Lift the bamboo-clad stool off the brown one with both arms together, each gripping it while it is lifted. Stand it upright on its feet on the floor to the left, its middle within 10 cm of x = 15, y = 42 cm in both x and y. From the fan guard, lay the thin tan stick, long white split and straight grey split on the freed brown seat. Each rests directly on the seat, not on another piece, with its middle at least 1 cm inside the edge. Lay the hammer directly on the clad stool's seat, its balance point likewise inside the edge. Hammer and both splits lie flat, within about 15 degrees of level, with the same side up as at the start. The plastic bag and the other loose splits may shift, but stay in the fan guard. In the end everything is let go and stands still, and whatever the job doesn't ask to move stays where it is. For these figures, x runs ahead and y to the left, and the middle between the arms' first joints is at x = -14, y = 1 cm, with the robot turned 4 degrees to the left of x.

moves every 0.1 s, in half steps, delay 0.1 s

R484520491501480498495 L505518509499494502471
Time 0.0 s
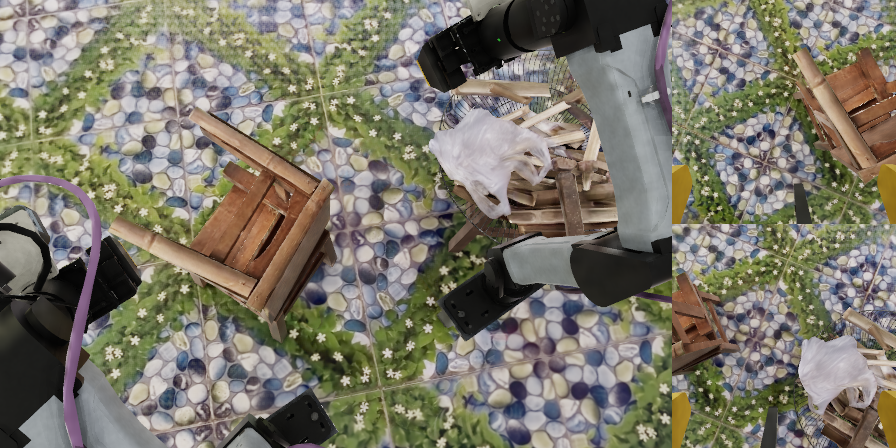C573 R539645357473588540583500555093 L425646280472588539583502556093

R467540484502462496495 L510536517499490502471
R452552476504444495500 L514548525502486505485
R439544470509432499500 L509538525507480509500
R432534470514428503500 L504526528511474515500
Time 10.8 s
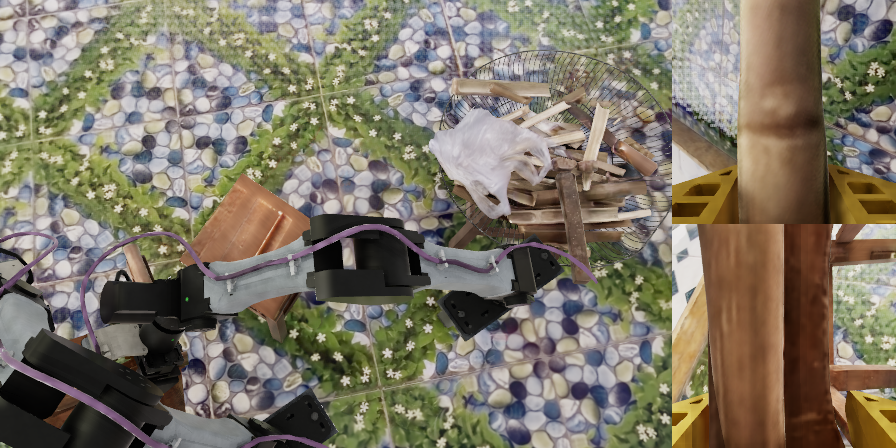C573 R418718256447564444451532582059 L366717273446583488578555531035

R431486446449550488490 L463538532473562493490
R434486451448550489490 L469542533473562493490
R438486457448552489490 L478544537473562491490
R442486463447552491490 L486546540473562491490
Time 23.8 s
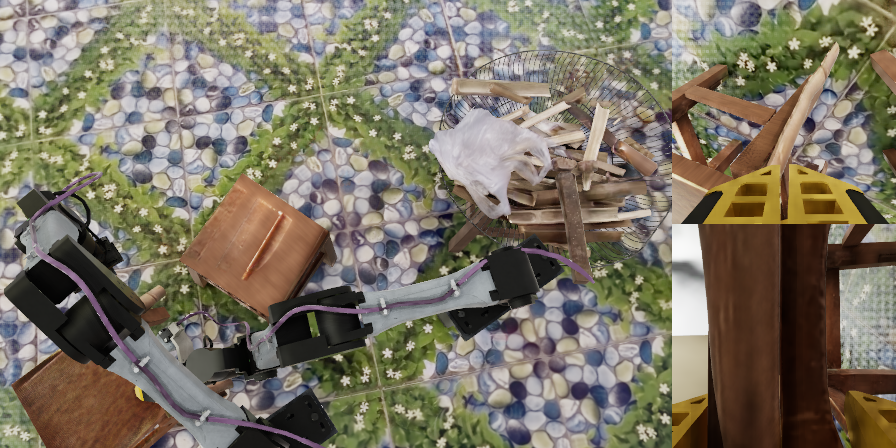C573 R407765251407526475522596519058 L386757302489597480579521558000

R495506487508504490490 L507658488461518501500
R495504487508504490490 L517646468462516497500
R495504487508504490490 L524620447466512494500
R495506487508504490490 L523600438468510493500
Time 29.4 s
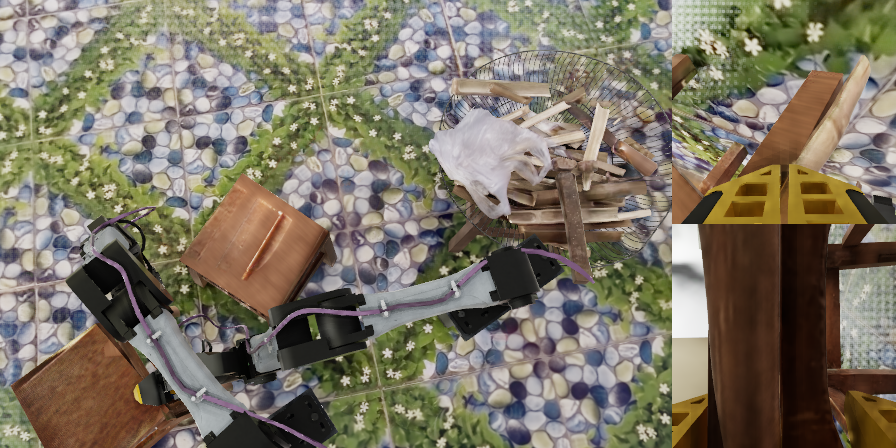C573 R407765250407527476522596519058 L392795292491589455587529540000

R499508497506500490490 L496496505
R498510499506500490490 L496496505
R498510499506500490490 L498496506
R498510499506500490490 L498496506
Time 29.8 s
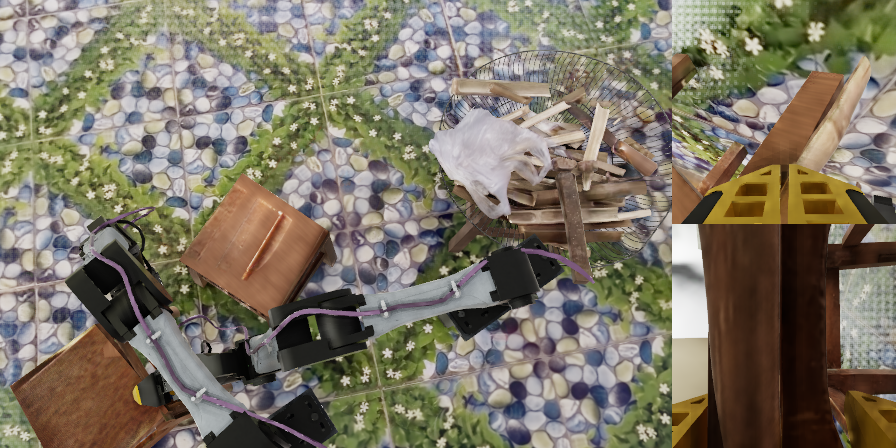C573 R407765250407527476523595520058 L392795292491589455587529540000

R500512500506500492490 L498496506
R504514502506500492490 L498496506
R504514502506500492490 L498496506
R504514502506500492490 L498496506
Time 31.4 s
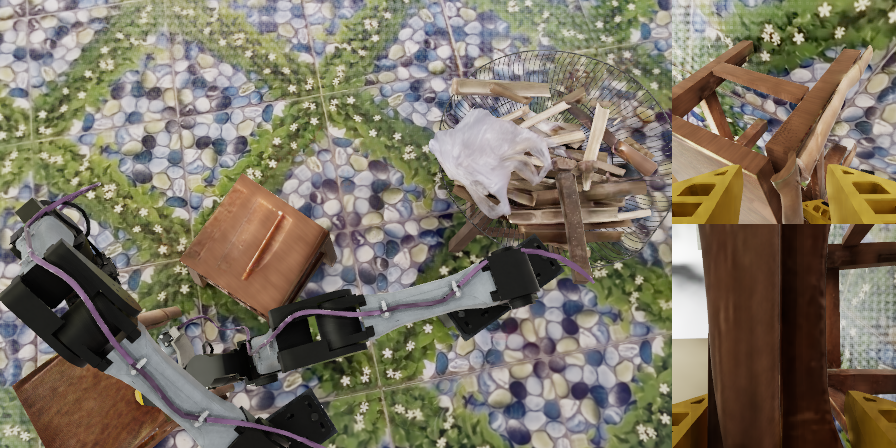C573 R408765250407527476522596519058 L385750291488594469580527553043

R534544533492500510490 L500348496549478513516
R536548534491500511490 L500346494548478515505
R536546532491500511490 L508348486546478515500
R535546532492500510490 L515350480545478512500
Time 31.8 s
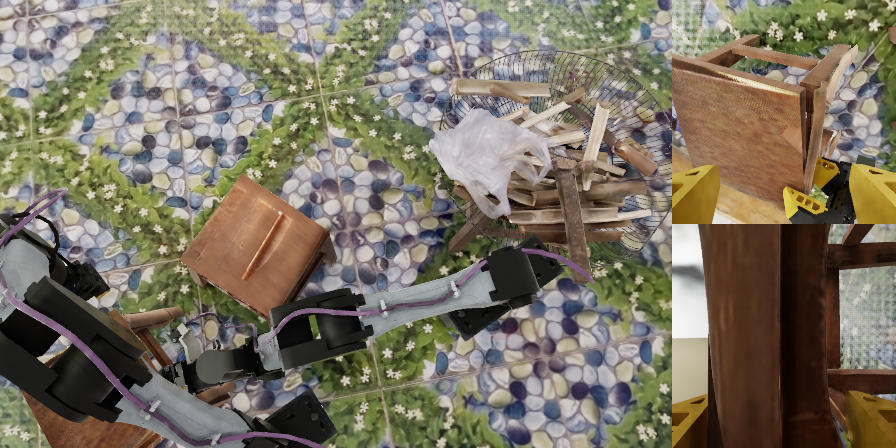C573 R411767252406523476519597517058 L387727284487598483573521565064

R530540527492500508490 L525352471544480509500
R525534523494500504490 L534352464544480507500
R521532522 L541356463543482507500
R518530520 L545362464543484507500
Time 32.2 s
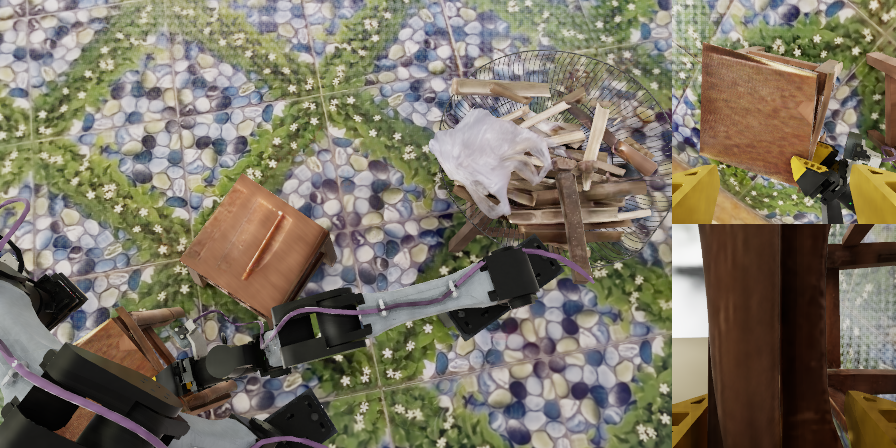C573 R412769253405520475516598515058 L390704275481598498565514575064

R518530518 L541384474538486507500
R518530518 L537408483533490505500
R517528516 L524446499525494502500
R513522510 L514474512520496499500
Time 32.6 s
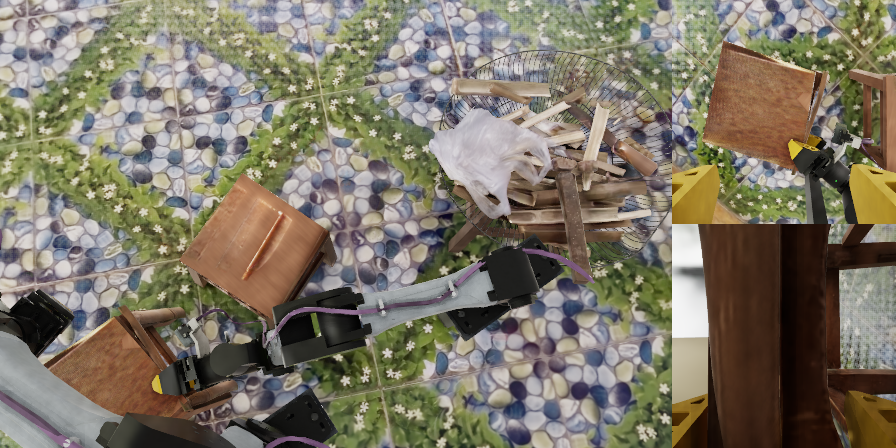C573 R414770254405518475514598514058 L395686268476597509559507580064

R507516505 L505486519517498501500
R503514503 L500488522516498502500
R503514503 L496486520516498502500
R504512502 L496486520516498504500
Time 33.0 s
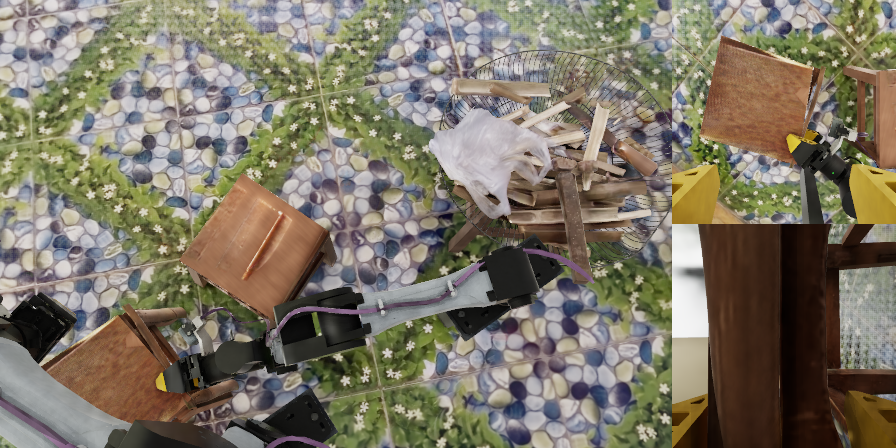C573 R414771255405516475513598513058 L397685267478597511559505581064

R504512502 L495486517514498503500
R504512502 L495488513509498504500
R504512502 L492488510507498505500
R502512501 L491492505504500506500
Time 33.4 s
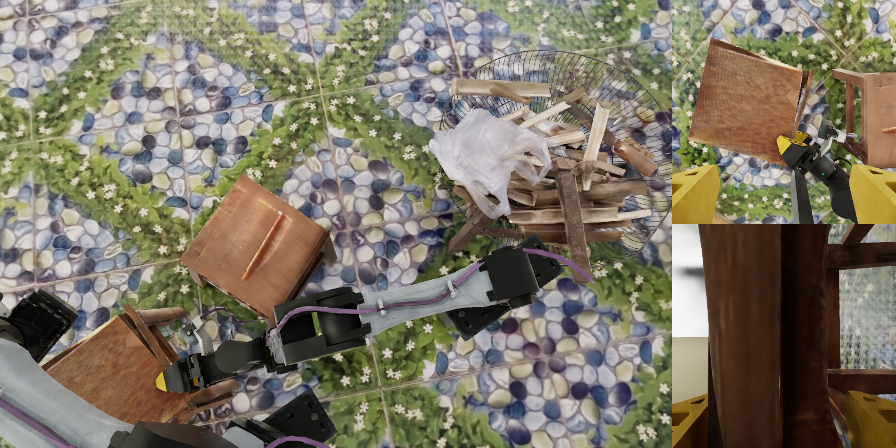C573 R414771255405516474513598513058 L398684269479597515558500581064

R502512501 L490494504502500505500
R502512501 L490494504502500505500
R502512501 L490498503
R503512499 L493498501
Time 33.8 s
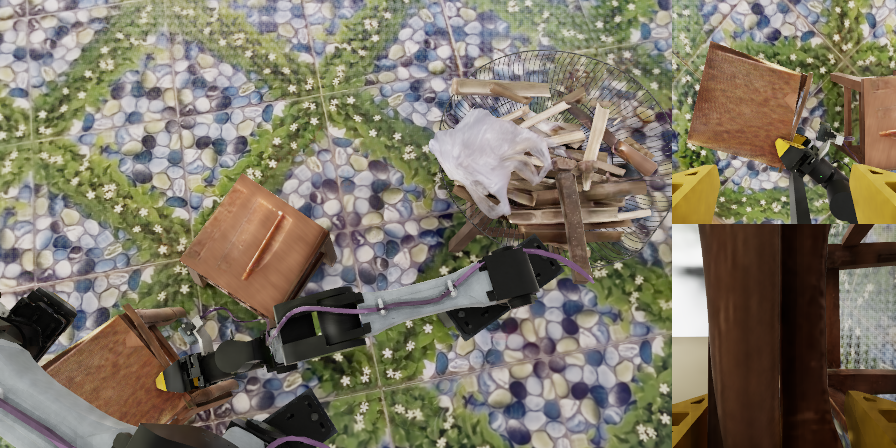C573 R414771255405516474513598513058 L398684269478596516558500581064

R502512501 L496498500
R502512501
R502512501
R502512501
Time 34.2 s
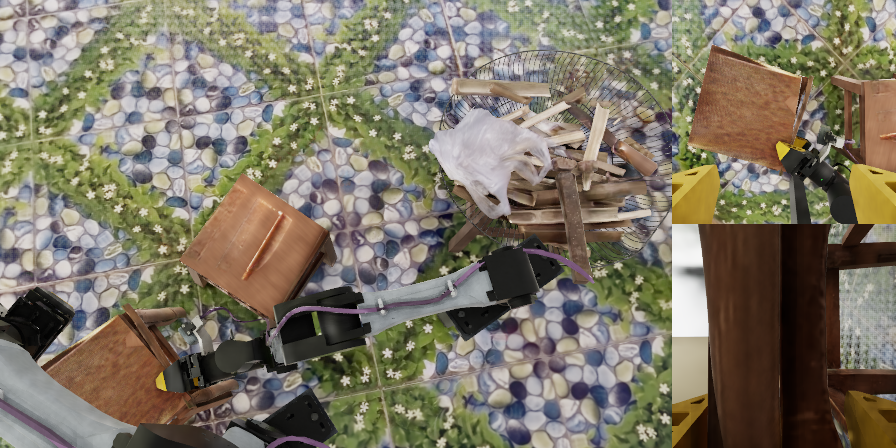C573 R414771255405516474513598513058 L397684269477596516558500581064

R502512501502500496532
R502510501502500496532
R496496498500500500526
R481460499496504509500
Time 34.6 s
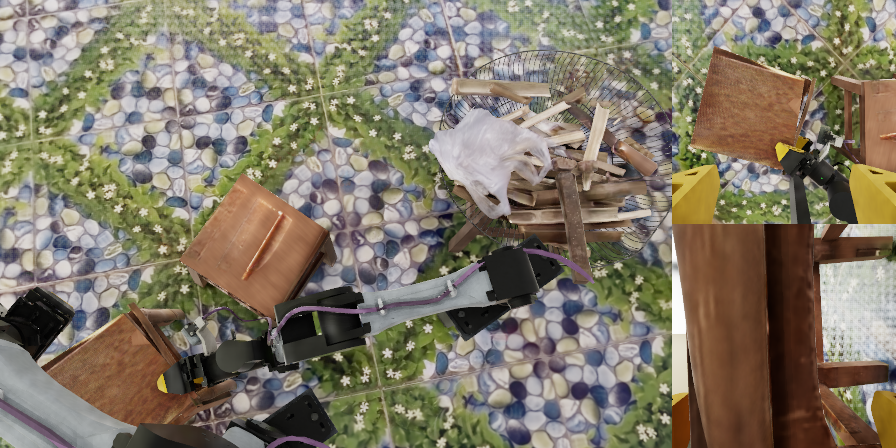C573 R416775255406521473517597515086 L397684269477596516558500581064

R510454506496506509500
R540446514496506509500
R554416522494508504500
R550382527492512503500
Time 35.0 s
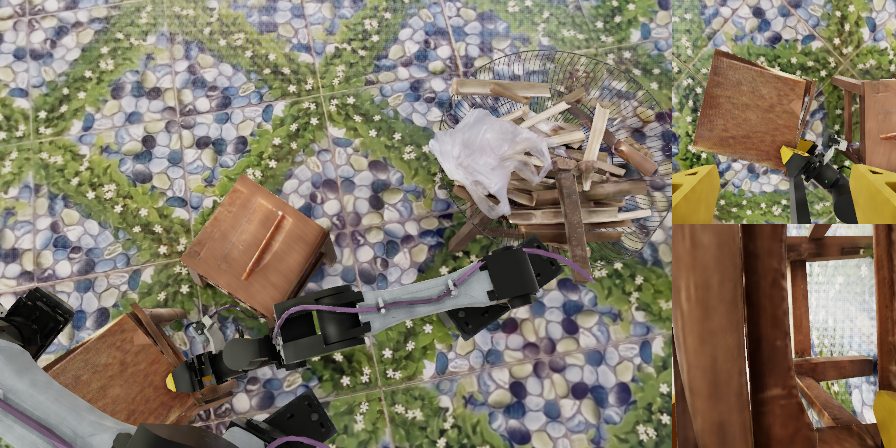C573 R424776257408528473524595518089 L397684269477596516558500581064

R525364534492520492500
R493346538491528485500
R468344547489534480460
R452342558489542480460
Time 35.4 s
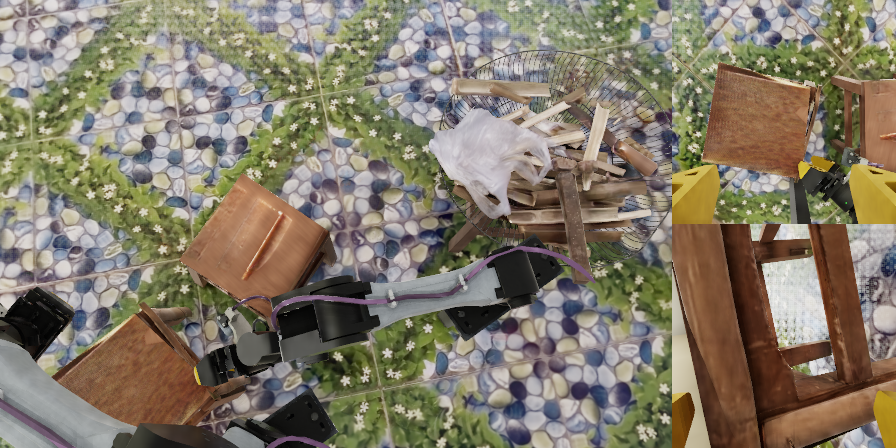C573 R437774260418551475546586522079 L397684269477596516558500581064

R448346578489548480463
R454356591487552479483
R461350605485556485492
R467346616482558491500
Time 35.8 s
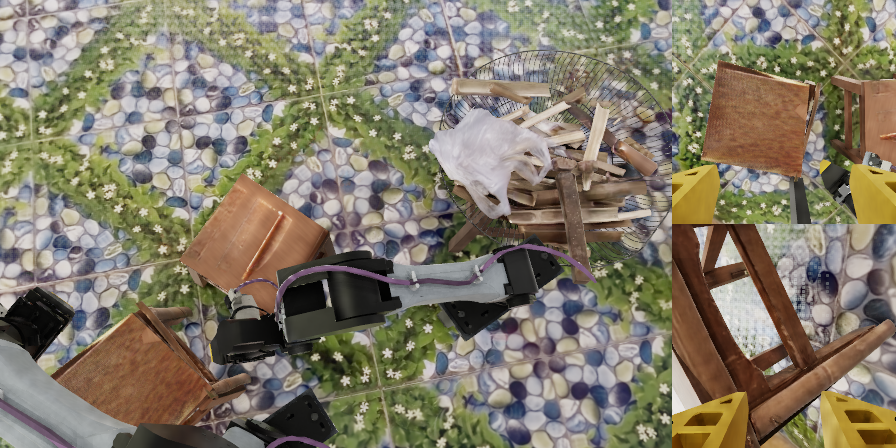C573 R444769270437577486576564513033 L397684269477596516558500581064

R481350631481560499500
R490358641479562504500
R496368641478560511500
R493372638478556517500
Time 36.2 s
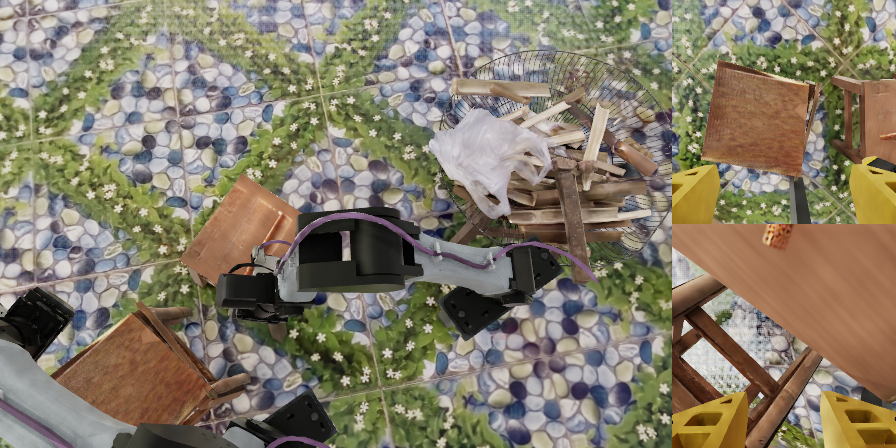C573 R457763291458591496591541489033 L397684269477596516558500581064

R489374636481554525500
R486378639484552528500
R489382643488552530500
R490384650490550529500
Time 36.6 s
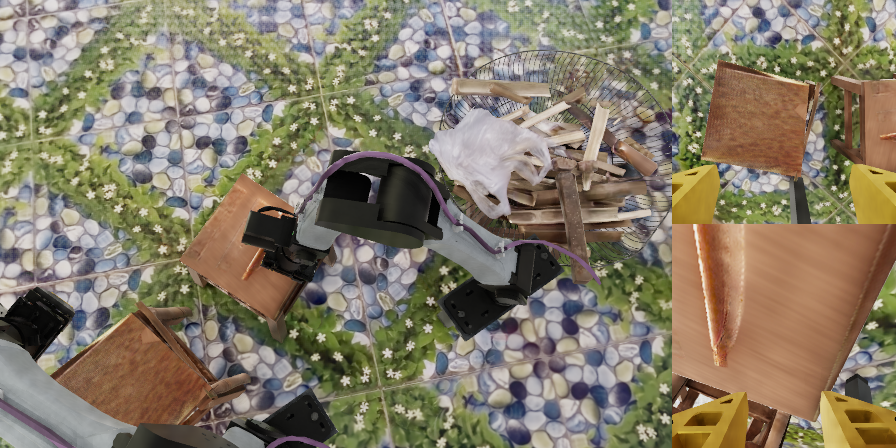C573 R475759313472596492588522458033 L397684269477596516558500581064

R496386652494550526500
R500388658497548523500
R508390659501546518500
R512390665505544515500
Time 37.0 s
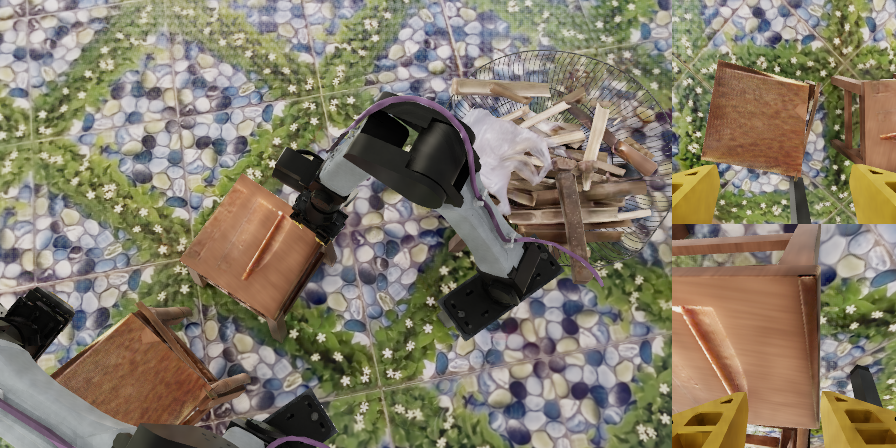C573 R488754328478597486577508437033 L397684269477596516558500581064

R513386674510542513500
R519384679513542510500
R533386678517540507500
R547390675518540503500
